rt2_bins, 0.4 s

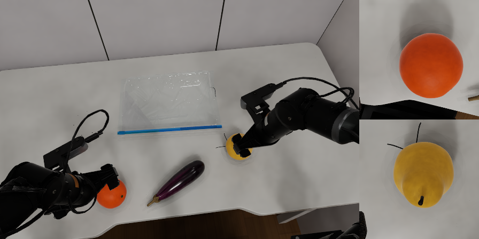R 272 -196 126, 18 8 -98, 37 -93 -1, 99. L 189 211 123, 20 -11 -97, 35 -92 17, 99. Camera 4 30 751, 49 -6 -87, -12 -99 0

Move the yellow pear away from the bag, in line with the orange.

0 128 128 129 129 129 128 1 128 156 143 129 127 147 0
